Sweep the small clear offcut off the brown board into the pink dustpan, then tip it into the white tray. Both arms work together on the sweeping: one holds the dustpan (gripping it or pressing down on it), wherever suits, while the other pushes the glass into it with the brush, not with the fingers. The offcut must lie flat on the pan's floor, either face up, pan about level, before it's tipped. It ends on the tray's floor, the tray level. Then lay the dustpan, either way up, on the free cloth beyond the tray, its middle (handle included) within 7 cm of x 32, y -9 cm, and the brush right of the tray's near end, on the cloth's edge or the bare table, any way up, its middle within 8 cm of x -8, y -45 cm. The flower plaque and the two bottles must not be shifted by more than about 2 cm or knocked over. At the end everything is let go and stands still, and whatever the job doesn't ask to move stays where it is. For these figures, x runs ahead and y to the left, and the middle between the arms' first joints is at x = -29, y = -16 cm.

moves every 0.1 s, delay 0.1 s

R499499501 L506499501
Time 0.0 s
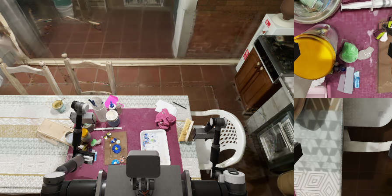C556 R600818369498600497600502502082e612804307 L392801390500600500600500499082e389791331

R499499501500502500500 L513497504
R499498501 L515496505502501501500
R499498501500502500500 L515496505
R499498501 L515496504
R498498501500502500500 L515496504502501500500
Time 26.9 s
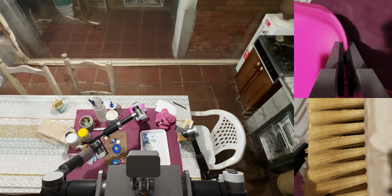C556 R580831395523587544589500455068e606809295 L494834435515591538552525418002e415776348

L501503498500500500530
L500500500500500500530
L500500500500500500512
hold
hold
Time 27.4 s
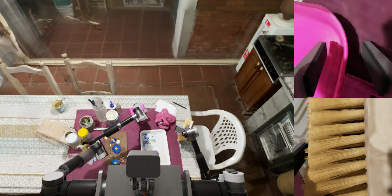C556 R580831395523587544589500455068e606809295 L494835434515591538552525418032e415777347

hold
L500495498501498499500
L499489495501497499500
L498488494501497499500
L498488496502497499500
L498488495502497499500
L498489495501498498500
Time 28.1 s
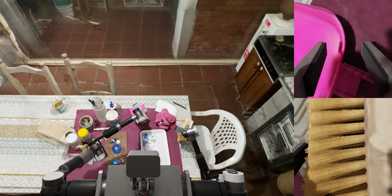C556 R580831395523587544589500455068e606809295 L494828432515590541557526422032e414779345

L499494497501499499500
L498494499504493498507e502511489
L497492498507487495507e503517483
L499496497507486494506
L499498498507486495505
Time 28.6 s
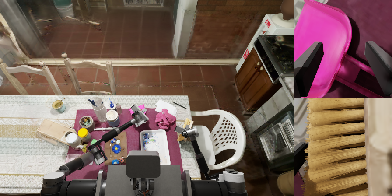C556 R580831395523587544589500455068e606809295 L492824431512585552571529436041e414785340

L499498498507486495506
L500499498507486494505
L499500497507486495506
L499500497507486495505
L500500496507487494505
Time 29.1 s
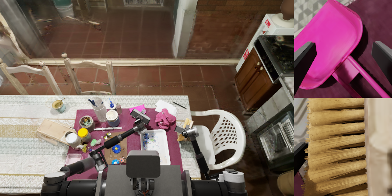C556 R580831395523587544589500455068e606809295 L490823431504575566588529463052e417791332

L499501496507487495500
L499502495507486495500e515509482
L500502495507486495500e516508482
L500503494507487495505
L499501494506488495505
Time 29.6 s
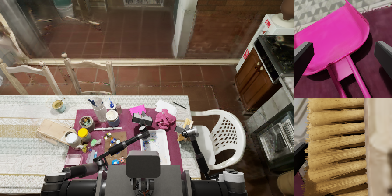C556 R580831395523587544589500455068e606809295 L490823429492564576597522492059e424795324

L499501496504492497500
L500501497504493498500
L499501497504492497500
L500501496504493497500
L500501497503494498500
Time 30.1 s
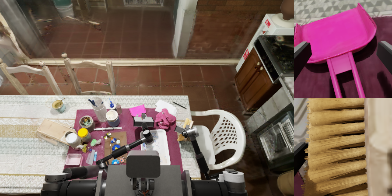C556 R580831395523587544589500455068e606809295 L489823427483558579598516509060e428796320

L500501497502495498500
L500501498503495498500
L500501498503495498500
L500501497502495498500
L499501497502495498500
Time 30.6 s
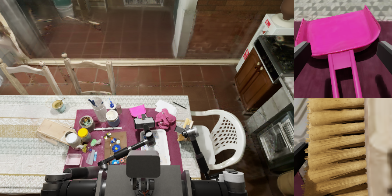C556 R580831395523587544589500455068e606809295 L488824426477555580597512519060e431796318

L500501498502496498500
L500501498502496499505
L499501498503495499505
L500501498503495498500
L500501498502495498500
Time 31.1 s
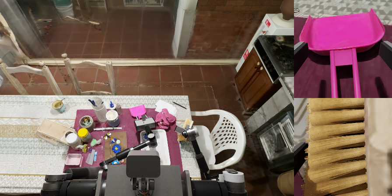C556 R580831395523587544589500455068e606809295 L488824425472552581596508529065e434795317

L500500498502495498500
L500500498502496498500
hold
hold
hold
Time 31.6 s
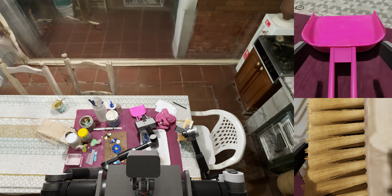C556 R580831395523587544589500455068e606809295 L488824424469550581594505534065e437795317

hold
L499506500
L498512501
L497514502
L498510501499500499500
L498510502499500499492
